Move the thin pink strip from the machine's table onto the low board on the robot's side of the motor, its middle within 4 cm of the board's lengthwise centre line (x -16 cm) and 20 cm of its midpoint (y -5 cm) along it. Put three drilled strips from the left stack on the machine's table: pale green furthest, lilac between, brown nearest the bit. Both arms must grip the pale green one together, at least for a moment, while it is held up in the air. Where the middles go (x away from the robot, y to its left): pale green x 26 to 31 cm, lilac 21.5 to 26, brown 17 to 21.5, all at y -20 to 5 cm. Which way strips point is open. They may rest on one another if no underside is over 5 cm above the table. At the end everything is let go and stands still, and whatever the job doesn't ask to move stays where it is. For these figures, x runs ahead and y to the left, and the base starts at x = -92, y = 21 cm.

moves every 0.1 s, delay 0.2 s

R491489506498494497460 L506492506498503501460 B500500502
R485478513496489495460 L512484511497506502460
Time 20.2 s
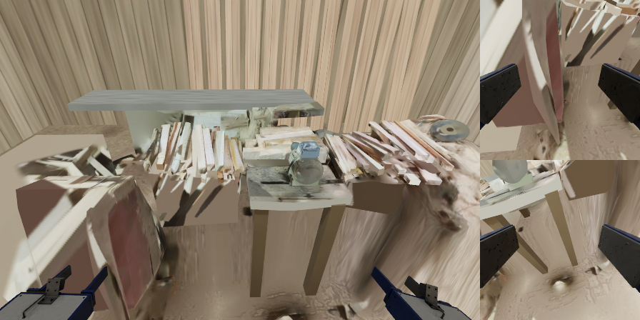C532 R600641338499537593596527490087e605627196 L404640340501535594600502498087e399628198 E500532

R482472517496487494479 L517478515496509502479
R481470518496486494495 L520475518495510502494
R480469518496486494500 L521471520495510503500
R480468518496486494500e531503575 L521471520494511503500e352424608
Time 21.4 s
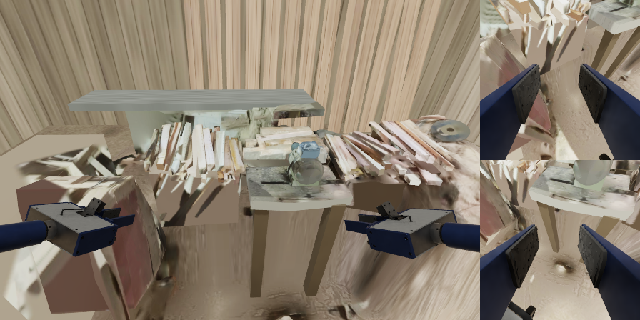C532 R574610357462562569589504546042e635618273 L428610362532558574590506456041e342589273 E500532

R477467517496485495500 L522469520495510502500
R477467517496486494500 L523469519495511502500
R477466517496486495500 L522469519494511501500
R477467516495485495500 L522471518494510501500
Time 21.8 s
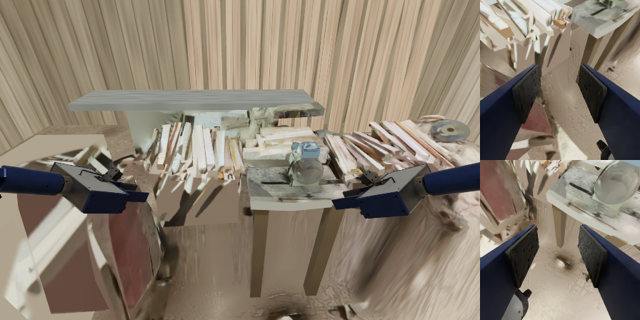C532 R566598364454571554576500564042e631601295 L437598371541566563581505442041e348575289 E500532

R477467516495485495500 L521473516495509501500e530489530
R477468515496486495500 L518477514496508501500e531495527
R480472514496488495500 L516483511496506501500
R483474511497490496500 L513486509497505501500
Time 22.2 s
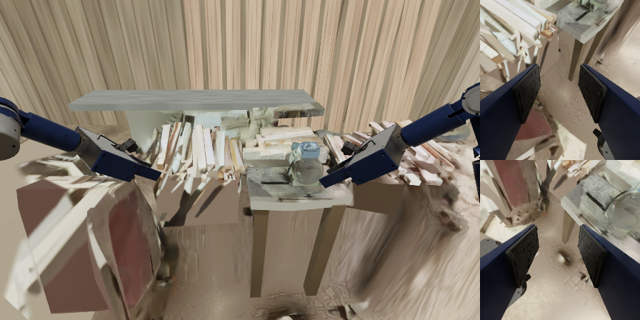C532 R557586371451579537560499580042e622583310 L445587378548572550571502430041e358567302 E500532

R490484505499495499500 L507492505499503500500e515501510
R496493501 L502498501e507507504
R498497500
R498497500
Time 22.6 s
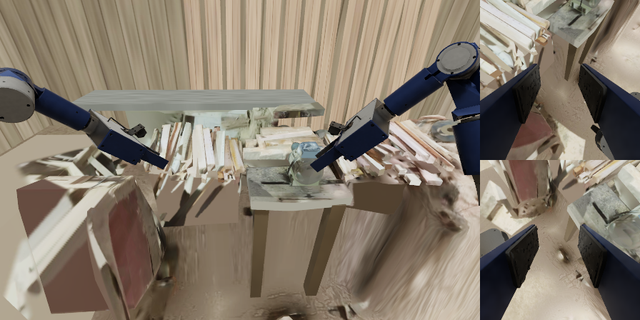C532 R551579375451582529550499587042e614570316 L449582381550574545567500426041e366564308 E500532

R498496500
R498496500
R499498500
hold
R499498500
hold
B504498501
B509495501
B513492501
B516490500
B517490500
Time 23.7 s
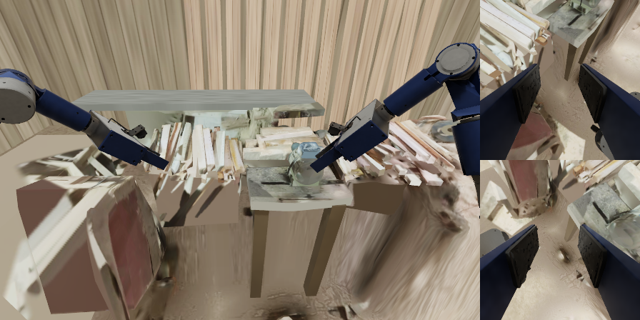C532 R552579375451582529550499586042e614570316 L450582382550574545567500426041e367565309 E500532

B517490501
B516490501
B516490501
B516490500
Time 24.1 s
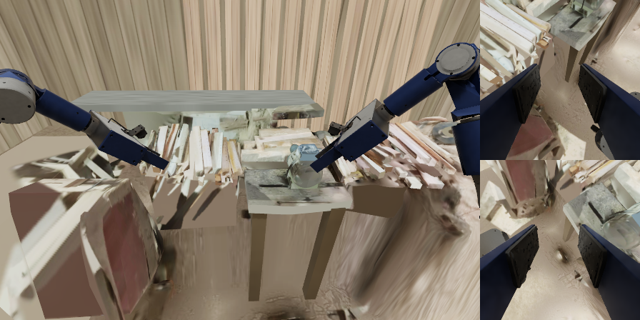C532 R547579371451582529550499587042e611570311 L445582376550574545567500426041e363565303 E500532

B516490500
B517490501
B517490501
B517490501
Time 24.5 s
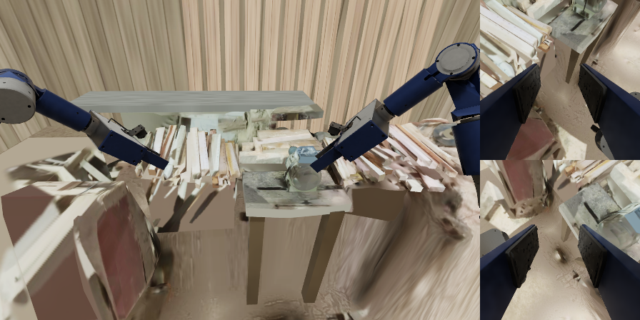C531 R551576374451582529550499587042e614567315 L449580380550574545567500426041e366563307 E500532

B517490501
B517490501
B517490501
B516490500
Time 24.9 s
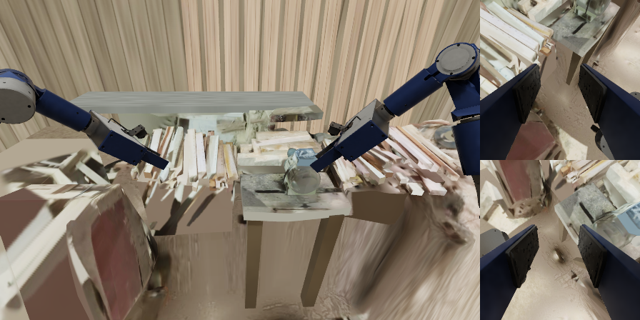C532 R549583378451582529550499586042e611574319 L447586385550574545567500425041e364570312 E500532

B516490500
B516490501
B517490501
B517490501
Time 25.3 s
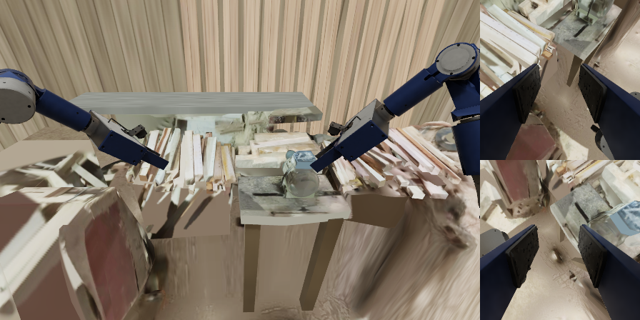C532 R550578375451582529550499586042e613569315 L448581381550574545567500425041e365565309 E500532

B517490501
B517490501
B516490501
B516490500
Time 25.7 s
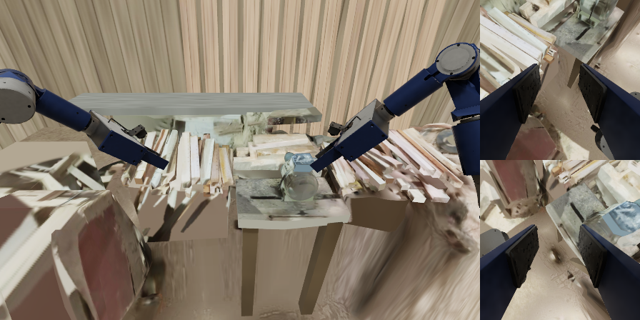C532 R550578374451582529551499586042e612568314 L448581381550574545566500425041e364564309 E500532

B516490500
B517490501
B517490501
B517490501
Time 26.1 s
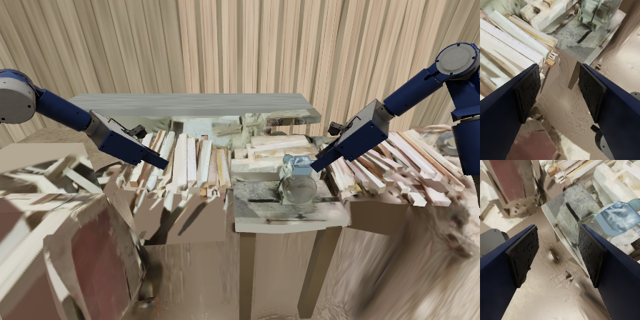C532 R544578373451582529550499586042e606569314 L442581379550574545567500426041e359564306 E500532

B517490501
B516490500
B516490500
B516490501
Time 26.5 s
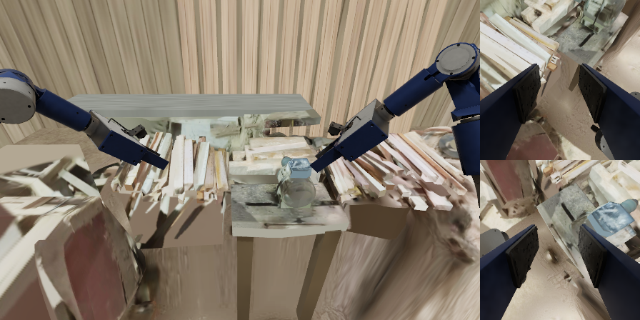C532 R550579374451582529551499586042e612570315 L448583381550574545566500425041e365566309 E500532

B517490501
B517490501
B517490501
B517490501
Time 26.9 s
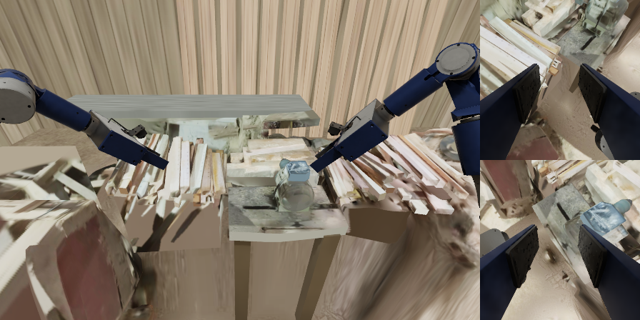C531 R550577376451582528549499587042e614568317 L448580381549574546568500426041e366563307 E500532

B516490501
B516490500
B516490500
B517490501
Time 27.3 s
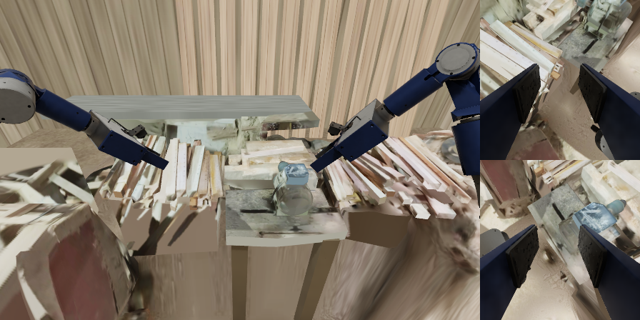C532 R545575374451582529550499586042e608566315 L443579381550574545567500426041e360562308 E500532

B517490501
B517490501
B517490501
B516490501
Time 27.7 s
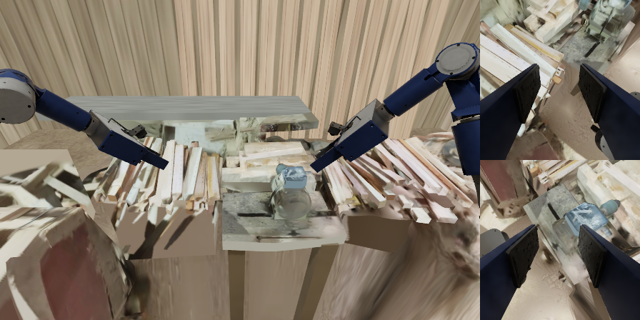C532 R550577371452582530552499586042e611568310 L448580379551574544566500425041e364563307 E500532

B516490500
B516490500
B517490501
B517490501
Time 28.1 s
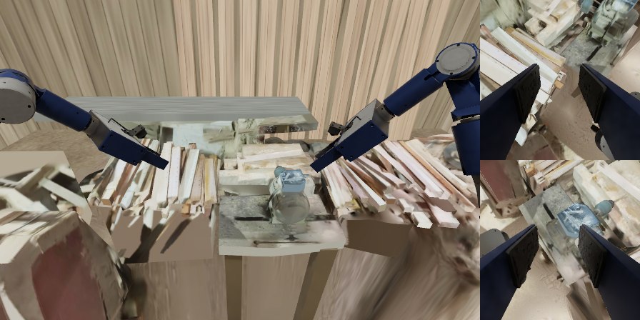C532 R551580372451582529550499586042e614571313 L449583379550574545567500425041e366566306 E500532

B517490501
B517490501
B516490501
B516490501
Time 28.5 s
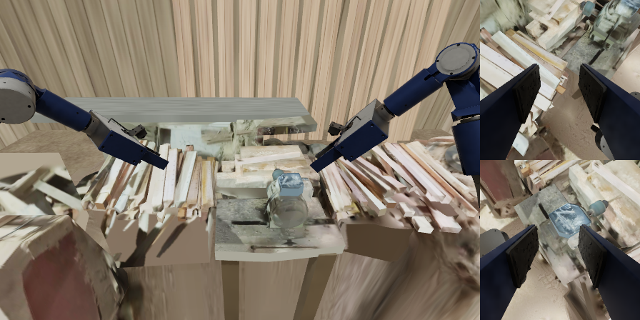C532 R553577373451582528549499587042e616568314 L451580378549574546568500426041e369563304 E500532

B516490500
B517490500
B517490501
B517490501
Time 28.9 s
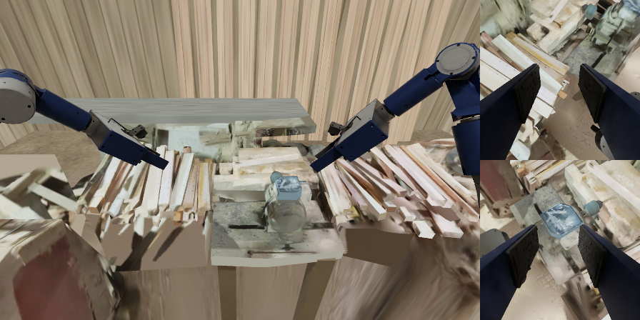C531 R547579377451582529551499586042e610570317 L445582383550574545567500425041e362565310 E500532

B517489501
B517489501
B517490501
B517490501
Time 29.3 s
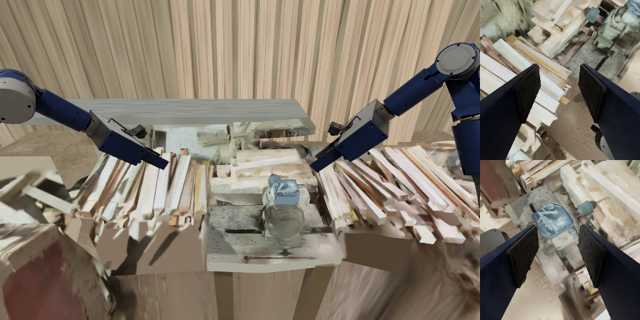C532 R547581373451582529550499587042e610572314 L445584379550574545567500426041e363567306 E500532

B516490501
B516490500
B516490500
B516490501
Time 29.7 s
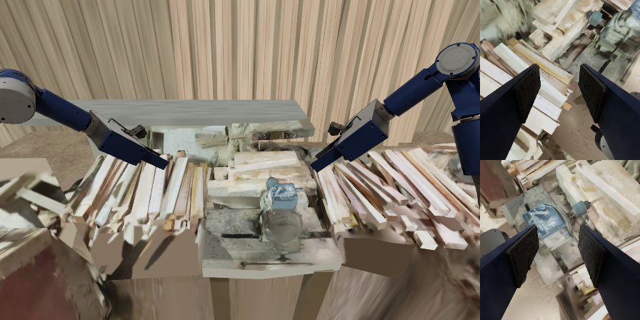C532 R550579372451582529551499586042e613570313 L448582379550574545567500425041e365565306 E500532

B517490501
B517490501
B517490501
B517490500
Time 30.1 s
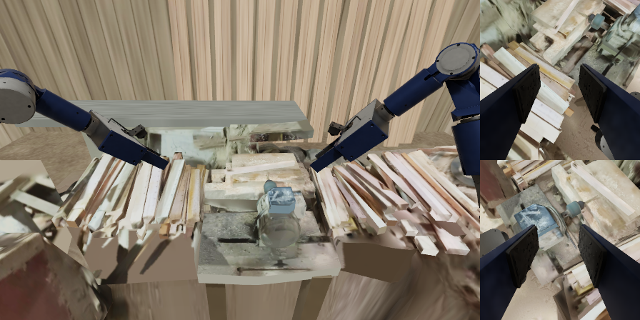C532 R548578377451582529551499586042e610569317 L446581384550574545566500425041e363564311 E500532

B517490501
B517490501
B516490501
B516490501
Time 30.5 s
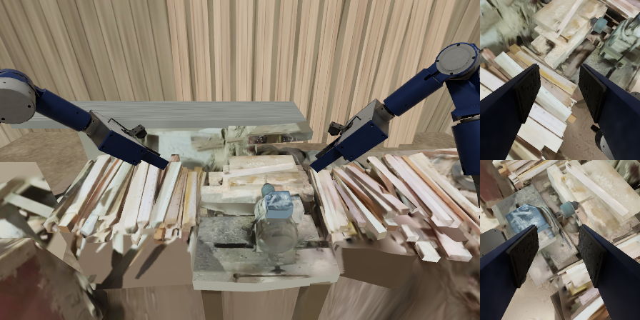C532 R549579374451582528549499587042e613570316 L447582379549574546568500426041e365565305 E500532

B516490501
B517490501
B517490500
B517490500
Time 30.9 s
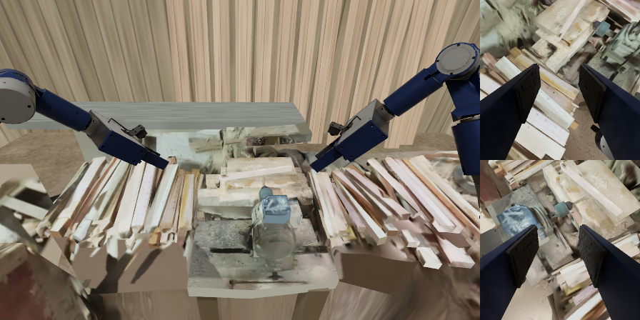C533 R549578372451582528549499587042e613569314 L447581377549574546568500426041e366565303 E500532

B517490501
B516490501
B516490501
B516490501
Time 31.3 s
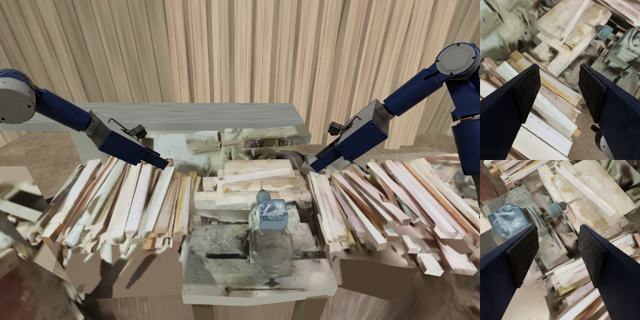C531 R551577376451582529550499587042e614568317 L449580382550574545567500426041e366563308 E500532

B517490501
B517489501
B517489500
B517489500
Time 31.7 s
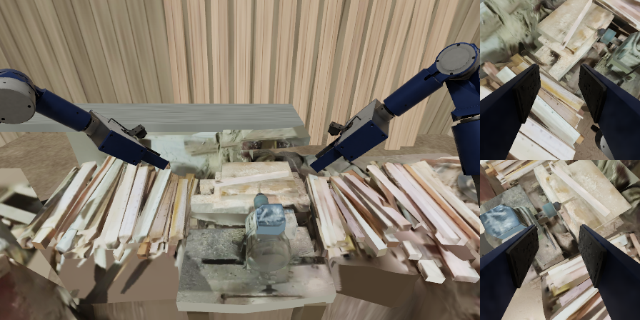C532 R549580374451582529550499587042e612571314 L447584380550574545567500426041e365567306 E500532

B517490501
B516490501
B516490501
B516490501
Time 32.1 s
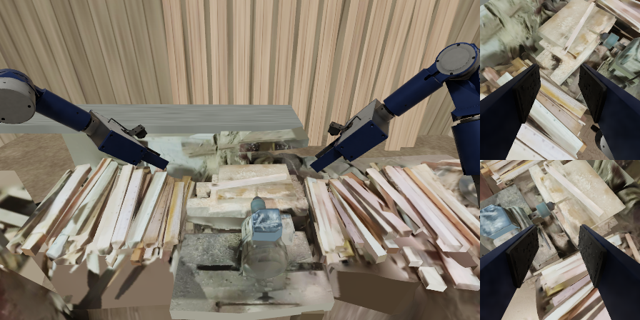C532 R551580375451582528549499587042e615571317 L449583380549574546568500427041e367567306 E500532

B517490501
B517490500
B517490500
B517490501
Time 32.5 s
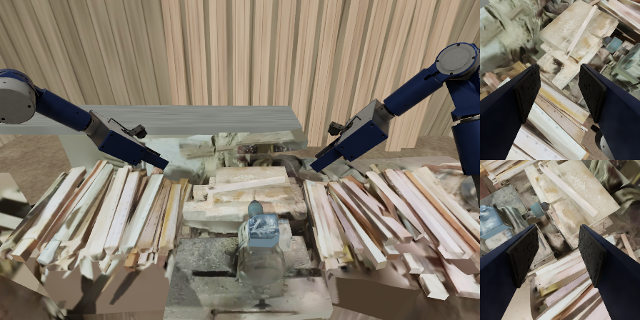C532 R554577372451582529551499586042e616568312 L452580380550574545566500425041e369563308 E500532

B516490501
B516490501
B516490501
B517490501
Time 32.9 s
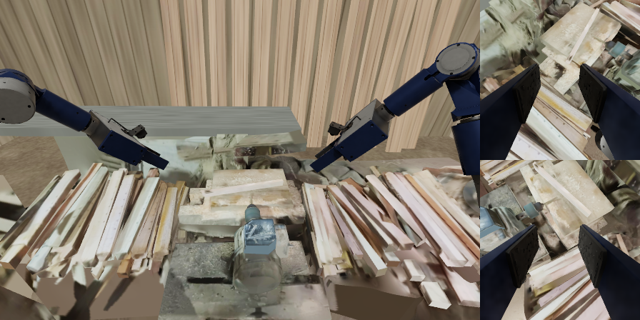C531 R550577375451582529550499586042e612568315 L448581381550574545567500426041e365564308 E500532

B517490500
B517490500
B517490501
B516490501
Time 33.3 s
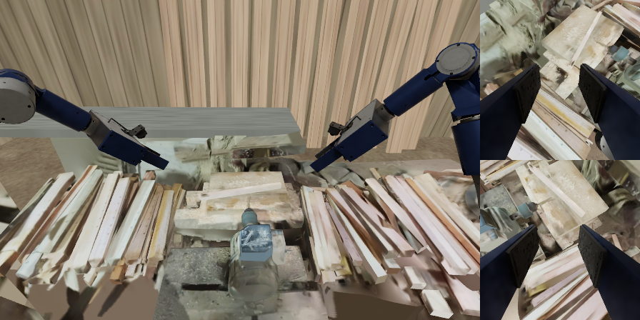C532 R549581374451582529550499587042e612572314 L447584380550574545567500426041e365567307 E500532

B516490501
B516490501
B512493500
B508495500
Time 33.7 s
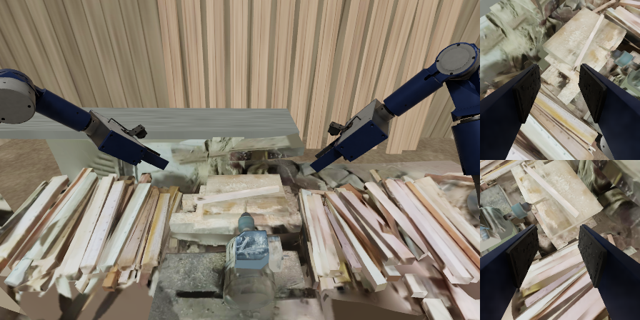C532 R550580373451582529550499586042e612571314 L448583379550574545567500426041e365566306 E500532

B505497500
hold
hold
hold
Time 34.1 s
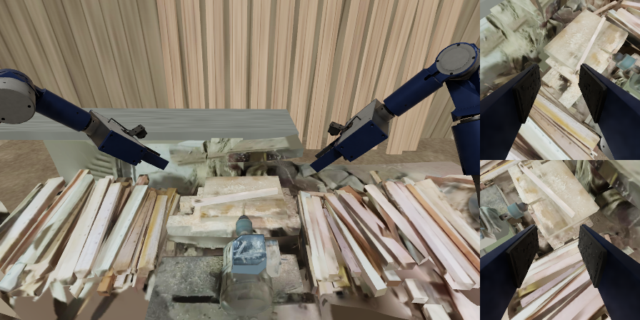C532 R549578375451582529550499586042e612569315 L447581381550574545567500425041e365564309 E500532

hold
L501499503e503500502
L504497511502502501500e511504506
L508495520504504501500e521508511
L512495527505504501500e530512514
L516499529505505502500e539515515
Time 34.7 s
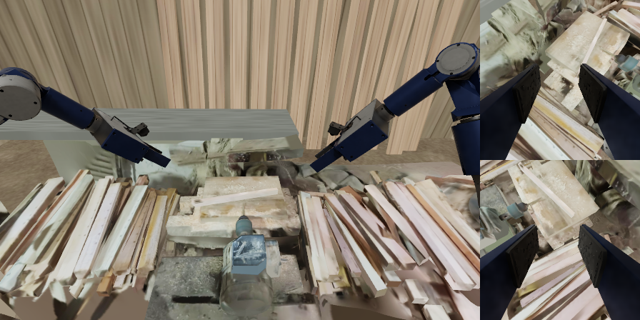C532 R549578375451582529550499586042e612569315 L448580385550573546565503424041e368566310 E500532

L521507528504507502500e547516515
L527516523501508503500e553517513
L531526515499509504500e556515510
L538536505496512503500e557514505
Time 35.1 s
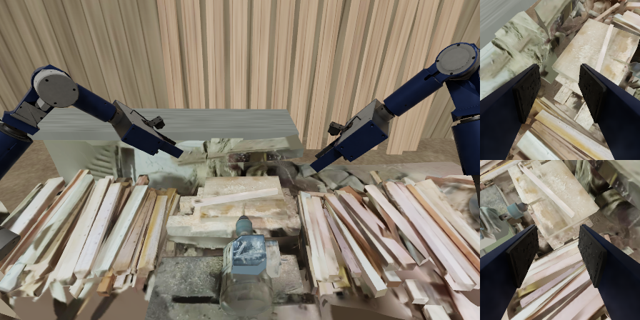C532 R549578375451582529550499586042e612569315 L455581397552572546558510419041e386572316 E500532

L542543494494514503500e557511501
L544543484493514504500e554509497
L543542477493514504500e548506495
L538535474494514502500e539504493
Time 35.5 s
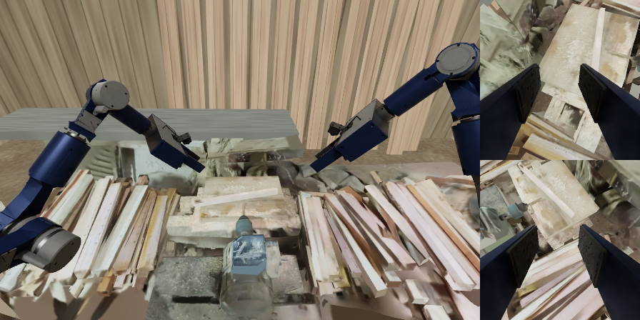C532 R549578375451582529550499586042e612569315 L471597398555578531541508409041e409577318 E500532

L531527476494511501500e529502494
L519515485496506501500e517500496
L507505494e506500499
hold
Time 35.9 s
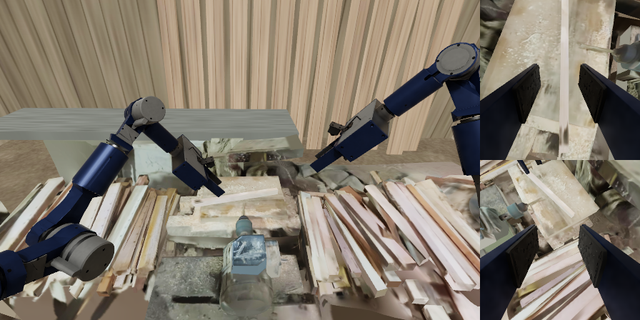C532 R549578375451582529550499586042e612569315 L485611388556581514524500403041e424579316 E500532

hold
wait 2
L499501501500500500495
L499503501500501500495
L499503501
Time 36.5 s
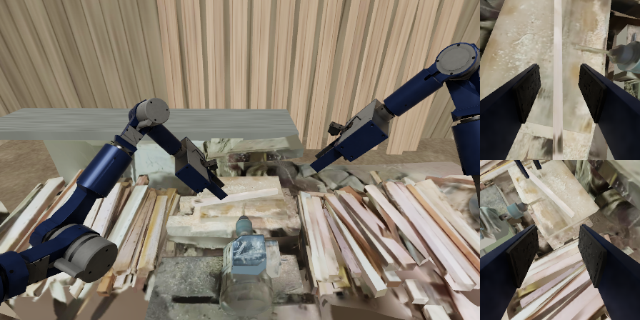C532 R549578375451582529550499586042e612569315 L487612387556582513523500403040e426579315 E500532

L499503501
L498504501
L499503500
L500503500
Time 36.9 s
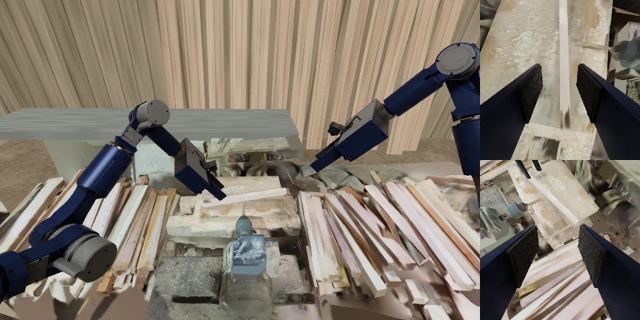C532 R549578375451582529550499586042e612569315 L486614388556582513522500402037e425579315 E500532

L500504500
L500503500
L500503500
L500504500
